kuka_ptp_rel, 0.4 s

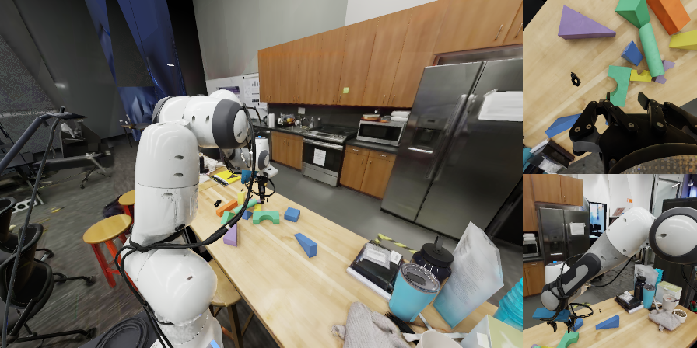R joints -5 18 15 -118 -6 135 70, 576 104 143, -2 1 -100, 83 55 -1, 65. Camera -103 -315 688, 77 47 -44, 50 -86 -5

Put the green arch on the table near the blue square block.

PTP_REL {A1 0.73, A2 2.03, A3 -0.36, A4 1.61, A5 -0.46, A6 0.49, A7 1.89}
GRIP(64.4)
